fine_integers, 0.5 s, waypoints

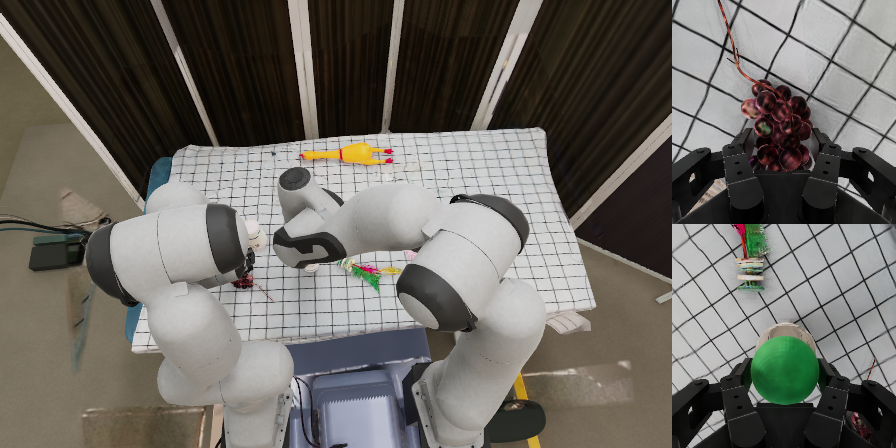R 372 112 134, 0 0 -100, -86 52 0, 58. L 341 330 26, -1 1 -100, -48 88 1, 52. Camera -145 27 1184, 49 0 -87, -3 -100 -2
37221,11179,13381,15446,-27334,56,5825,34147,33033,2589,7720,-30399,-143,5227

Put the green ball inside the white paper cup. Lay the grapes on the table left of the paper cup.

37140,11187,13341,15446,-27322,58,4237,34130,32958,2778,7748,-30423,-115,1246
